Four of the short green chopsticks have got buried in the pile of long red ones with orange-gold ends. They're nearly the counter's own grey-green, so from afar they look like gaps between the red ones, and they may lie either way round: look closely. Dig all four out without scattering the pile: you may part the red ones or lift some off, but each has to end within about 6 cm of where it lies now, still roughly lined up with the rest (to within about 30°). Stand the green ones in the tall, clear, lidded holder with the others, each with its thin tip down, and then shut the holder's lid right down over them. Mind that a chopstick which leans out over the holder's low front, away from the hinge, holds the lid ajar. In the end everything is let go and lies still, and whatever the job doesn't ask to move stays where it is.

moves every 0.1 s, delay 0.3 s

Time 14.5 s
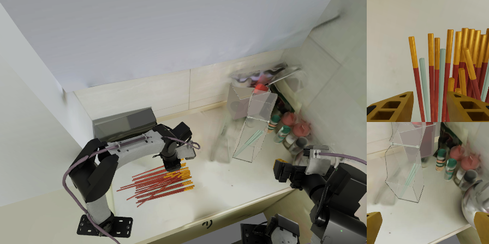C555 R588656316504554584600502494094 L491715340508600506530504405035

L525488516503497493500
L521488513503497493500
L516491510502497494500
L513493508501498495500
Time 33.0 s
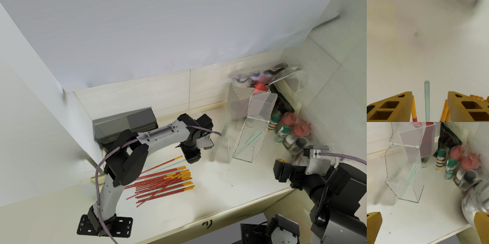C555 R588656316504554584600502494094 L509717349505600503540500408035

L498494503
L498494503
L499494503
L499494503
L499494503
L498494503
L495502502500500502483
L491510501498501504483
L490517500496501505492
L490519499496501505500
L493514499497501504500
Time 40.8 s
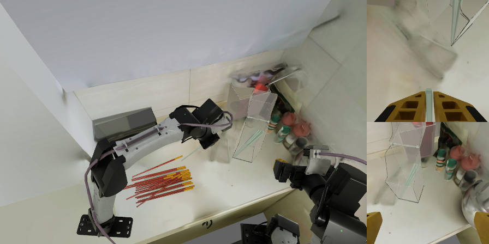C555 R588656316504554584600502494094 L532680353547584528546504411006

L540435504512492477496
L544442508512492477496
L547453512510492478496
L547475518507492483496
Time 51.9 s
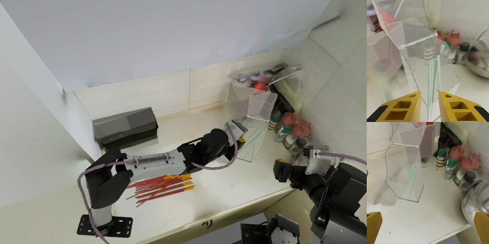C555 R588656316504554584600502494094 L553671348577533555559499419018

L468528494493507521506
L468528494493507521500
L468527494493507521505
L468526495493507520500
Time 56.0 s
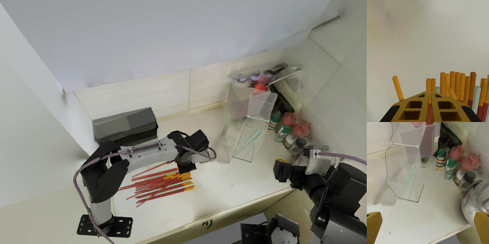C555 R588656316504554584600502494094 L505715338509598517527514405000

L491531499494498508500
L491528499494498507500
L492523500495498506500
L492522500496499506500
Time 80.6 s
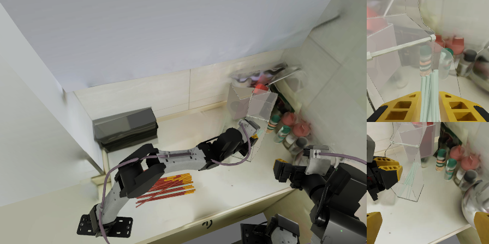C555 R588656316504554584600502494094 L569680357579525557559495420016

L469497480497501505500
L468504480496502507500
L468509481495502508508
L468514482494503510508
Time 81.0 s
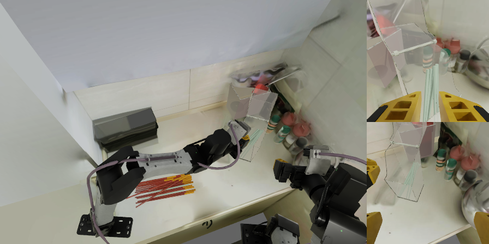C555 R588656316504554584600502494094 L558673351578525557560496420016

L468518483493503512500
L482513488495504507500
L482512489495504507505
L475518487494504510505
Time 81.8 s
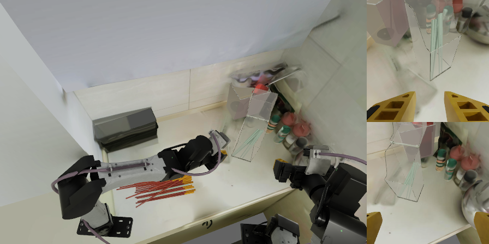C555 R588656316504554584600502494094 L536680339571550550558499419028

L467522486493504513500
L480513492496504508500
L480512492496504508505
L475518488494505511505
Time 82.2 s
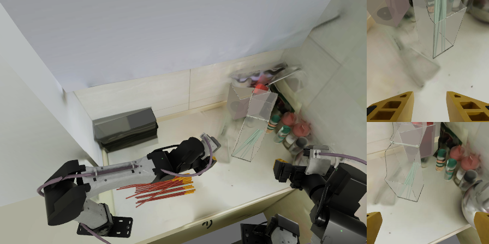C555 R588656316504554584600502494094 L525684335565561546558500418032

L467522485493505513500
L480514491496505508500
L480513491496505508505
L475517488494505510505
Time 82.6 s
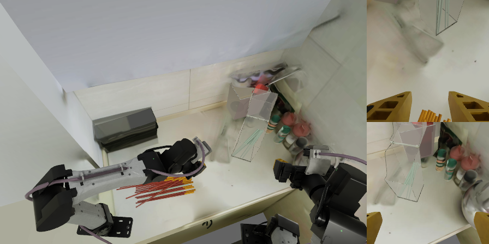C555 R588656316504554584600502494094 L515688332558571541556502417037

L467521485492505513500
L480515491495504508500
L481514491495504508505
L475518488494505510505
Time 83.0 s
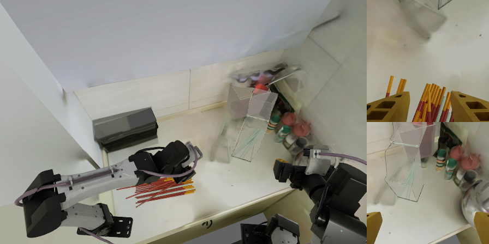C555 R588656316504554584600502494094 L505693328550579535554503416041

L467521485492505513500
L479515490495504508500
L480515490494505508505
L474518487493505510505
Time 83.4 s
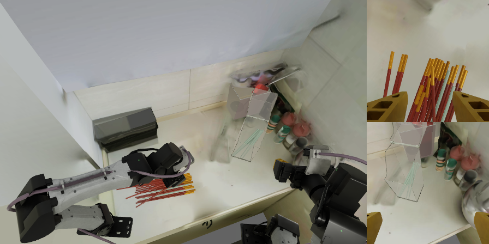C555 R588656316504554584600502494094 L495697324541586529553504415045

L470521485492505512500
L481515490494504508500
L487517493494504508500
L489519494493503508500
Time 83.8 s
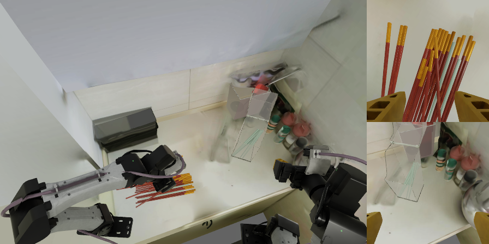C555 R588656316504554584600502494094 L486701320531592523551505414050

L488522493492503509500
L490522494492503509500
L492520494492503508500
L495519495493502507500
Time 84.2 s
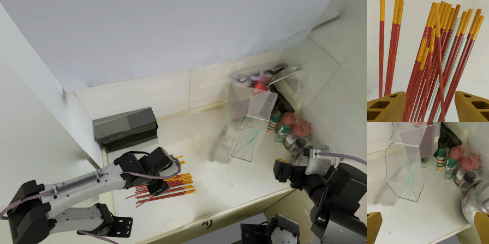C555 R588656316504554584600502494094 L480705317524595519549505413050

L497518496493502506500
L497518497493502506500
L497518497493502506500
L498517497493502506500
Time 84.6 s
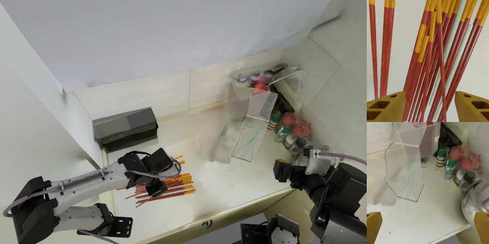C555 R588656316504554584600502494094 L478709316518597515548505412050

L498515497494502505500
L499511497495502503500
L500508498496502502500
L500508498496502502500
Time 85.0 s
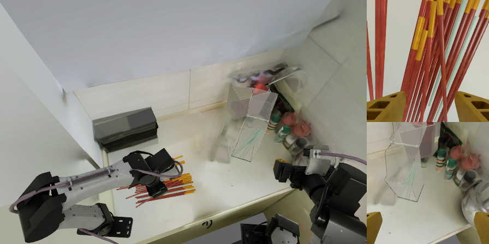C555 R588656316504554584600502494094 L477712316513598512548504412050

L500508498496502502500
L500508498496502502500
L500508498496501502500
L500506498497501502500
L500503499
L500502499
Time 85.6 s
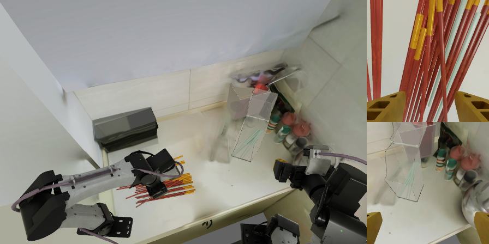C555 R588656316504554584600502494094 L477713316512599510547503412050

L500502499
L501502499
L501502500
L501502499
L501502499
L501502500
L501502500
L501502500
hold
L500508497496501503495
L500514494495502505495
L499517493494502507500
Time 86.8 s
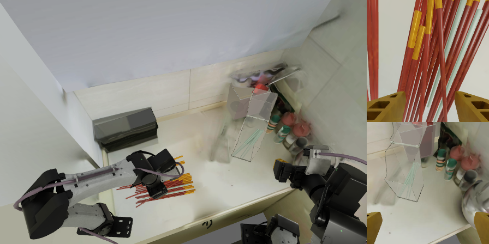C555 R588656316504554584600502494094 L476714315511599509547503412050

L498516493494502507500
L499511495496502504500
L500509496497502503500
L500508496497502503500
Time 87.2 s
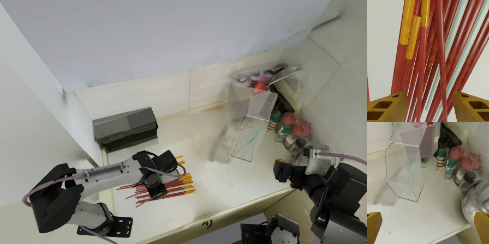C555 R588656316504554584600502494094 L475719314504600503546501411046

L499510495497501504500
L500506497498501503500
L500506497498501503500
L499508496498501503500
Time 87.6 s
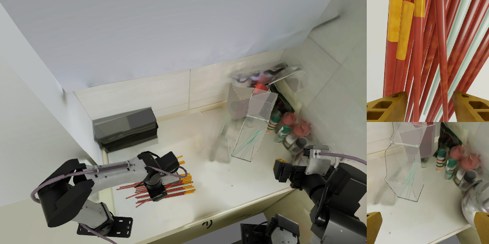C555 R588656316504554584600502494094 L474723313499600499546500411046

L499508496497501503500
L498508496497501503500
L499508496498501503500
L499506496
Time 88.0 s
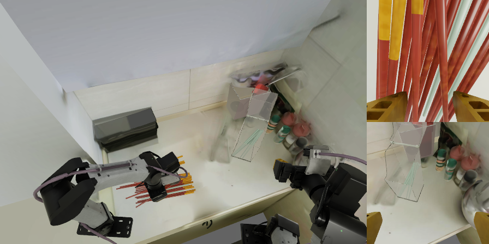C555 R588656316504554584600502494094 L474723313498600498546500411046

L500504497499501501500
L500504497499501501460
L500504497499501501460
L500505496499501501479
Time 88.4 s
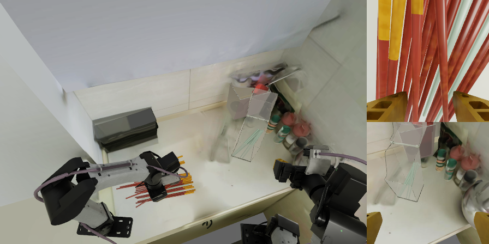C555 R588656316504554584600502494094 L474723313498600498546499411046

L500505497499501501491
L500505497499501501491
L500505497499501501491
L499505497
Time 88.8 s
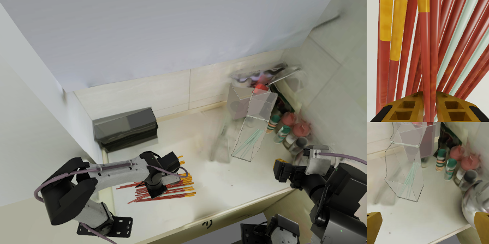C555 R588656316504554584600502494094 L474723313498600498546500411010

L500505497
L499505497
L499505497
L499505497
L500505497
L499505497
L499505497
L500504497
L499505497
L499505497
L499505497
L499505497
L502498499501501499491
L505491501503501496491
L506486503505501494491
L508481505507502491491
L507481508507507492491
L505485510506511494491
L503489512504515497491
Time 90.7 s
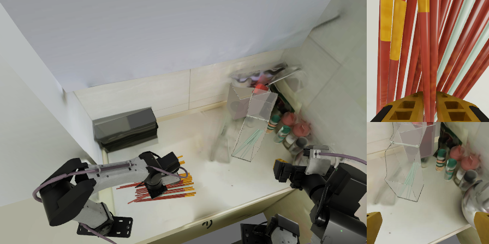C555 R588656316504554584600502494094 L474722313500600500545500411010

L502489515504517497491
L502491516504517498491
L502494515503516499491
L503498511501512500491
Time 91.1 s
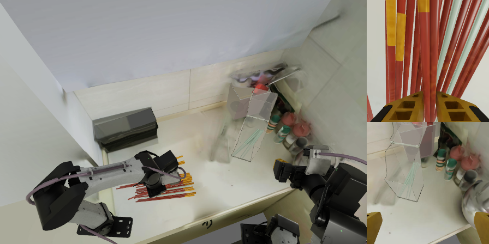C555 R588656316504554584600502494094 L475720314503600502535501406010

L504500509500507501491
L506499508500503500491
L506498509501501500491
L507497509501500499491
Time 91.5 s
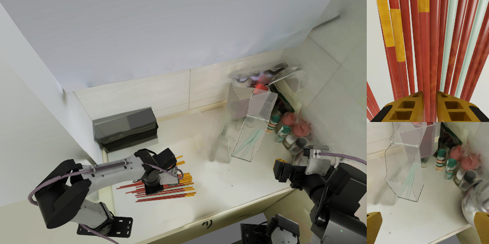C555 R588656316504554584600502494094 L473721315500600500521500402010

L506498508500500499491
L504500506500500500491
L503502505499500501491
L502502505
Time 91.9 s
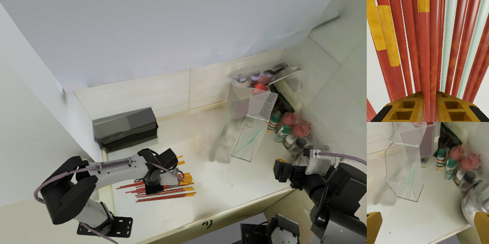C555 R588656316504554584600502494094 L473723315498600498519499402010

L501502504
L500502503500499500514
L500502503500499501506
L500502503
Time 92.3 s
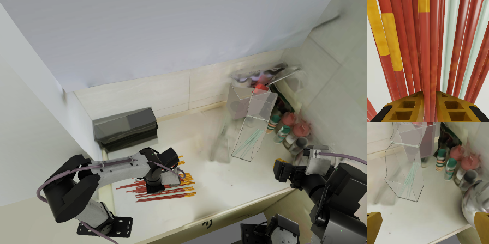C555 R588656316504554584600502494094 L473723316498600498519498402010

L499502503
L499502503
L499502503
L499502503
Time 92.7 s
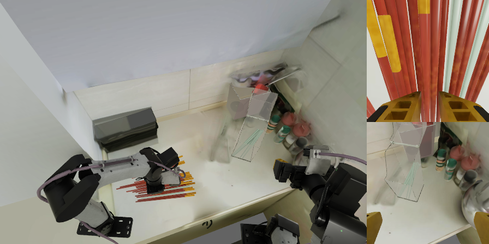C555 R588656316504554584600502494094 L474723316498600498519498402016

L499502503
L499502503
L499502503
L499502503
L499502503
L499502503
L499502503
L499502503
L499502503
L499502503
L499502503
L499502503
L499502503
L502493505503499497500
L505484508506499494500
L514472509506499494500
L522461510505499494500
L536464509504501492512
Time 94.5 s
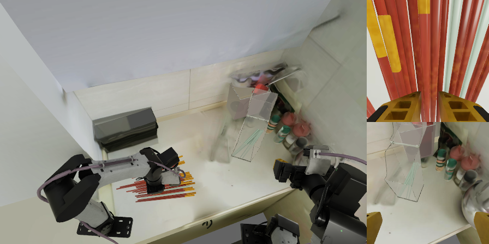C555 R588656316504554584600502494094 L474723316498600498519498402016

L548470506504501489512
L548480499501501490506
L548485496499500491512
L549485495498500490512
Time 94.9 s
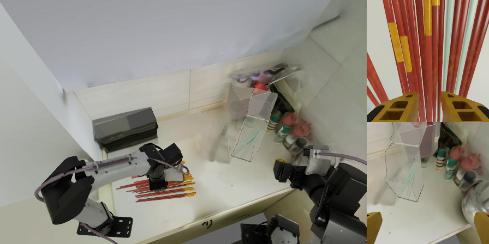C555 R588656316504554584600502494094 L480715317502600501516500401024

L550485496498500489506
L537486499499499491500
L534488499499498492510
L533488499499499492510
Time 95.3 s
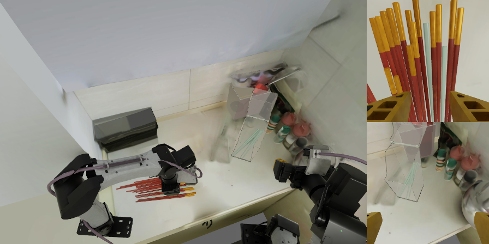C555 R588656316504554584600502494094 L493713314508600498512497401039

L534489499500499492505
L531488499500499492500
L527488500500499493500
L524488501500499494500
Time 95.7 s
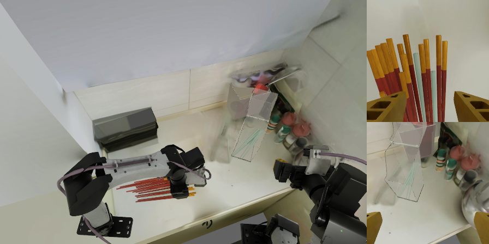C555 R588656316504554584600502494094 L501713312512599495510494401048

L519491502500498495500
L516494503500498496500
L514497503500498497500
L514498503500498498500
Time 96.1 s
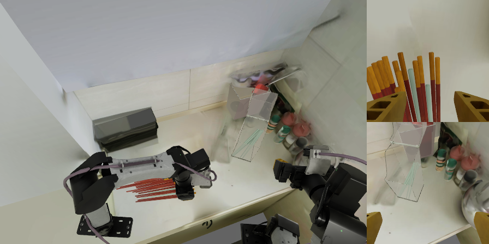C555 R588656316504554584600502494094 L506713311515599494508493401048

L515497503
L514493503500498497500
L514490504501498496500
L513489504501498495500
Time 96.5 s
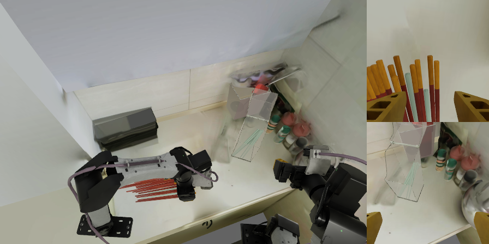C555 R588656316504554584600502494094 L506716310512599492509491401048

L512489503501498496500
L511489503501498496500
L511489504501498496500
L511489504501498496500
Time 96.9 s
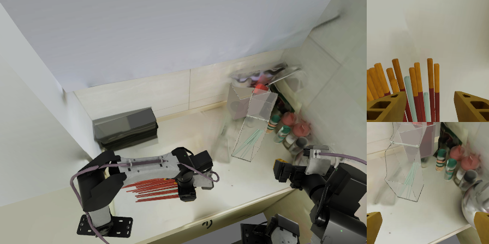C555 R588656316504554584600502494094 L507716310512599492509491401048

L511489504501498496500
L511489504501498496500
L511489504501498496500
L509492502501499497500
L505495501
L502497500
L502498500
L501498500
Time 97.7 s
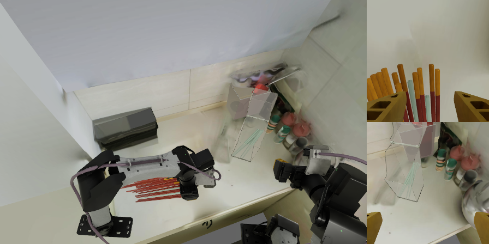C555 R588656316504554584600502494094 L510714311515599493510491401048

L501498500
L501498500
L501498500
L501498500
L501498500
L501498500
L501498500
L501498500
L498506498498499503460
L495515496497497506460
L492523495495497509475
L489528494494497511493
L489526495495498510500
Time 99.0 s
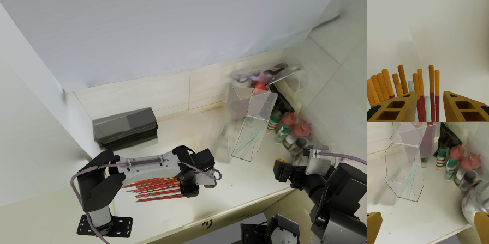C555 R588656316504554584600502494094 L510714311515599493510491401017

L491523496496499508500
L493519497497500506500
L493518497497500506500
L492515497497500506500
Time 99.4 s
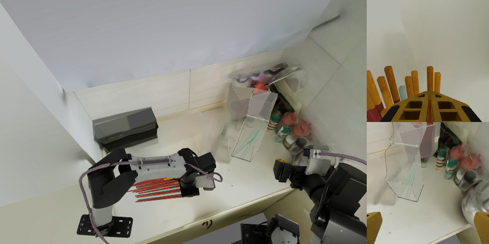C555 R588656316504554584600502494094 L508722310506599488514487402000

L492515496497500505500
L493515492495500504500
L493515488492500504500
L494514484490500503500
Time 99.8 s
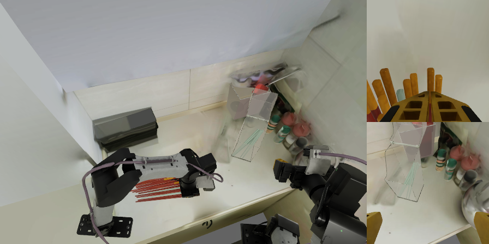C555 R588656316504554584600502494094 L508723310504599487514487402000

L494514481488500503500
L493514480488500503500
L493514480488499503500
L493509485491500502500
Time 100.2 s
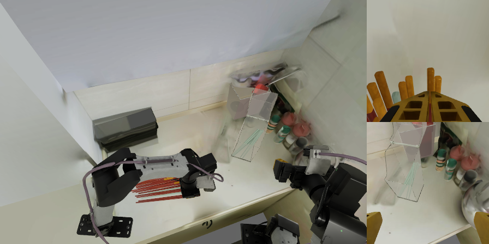C555 R588656316504554584600502494094 L508723308505599484514483402000

L493503489494500501500
L496490493498500498500
L498478497502500494500
L498478504506500495500
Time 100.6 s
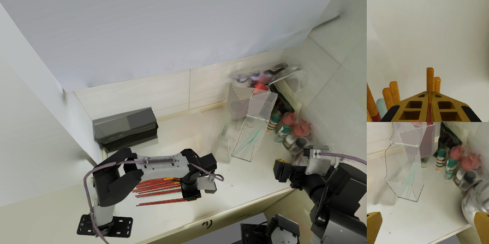C555 R588656316504554584600502494094 L510723305508597476514476404000

L496484510509500497500
L491502514510500503500
L488511517511499507500
L486522512507500509500
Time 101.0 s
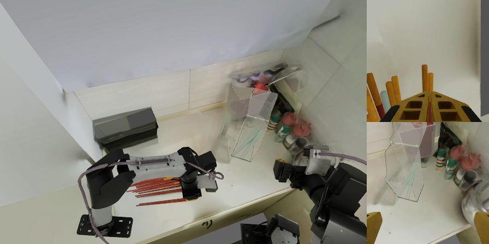C555 R588656316504554584600502494094 L511717305513597478512477404000

L484532506503500512500
L485531502500500511500
L485530499499500510500
L486526498499500509500
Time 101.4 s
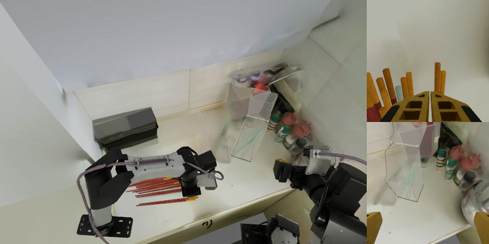C555 R588656316504554584600502494094 L510718309510598486513484402000

L486523498499500508500
L487518499499500507500
L487517499500500507500
L490510500501500504500
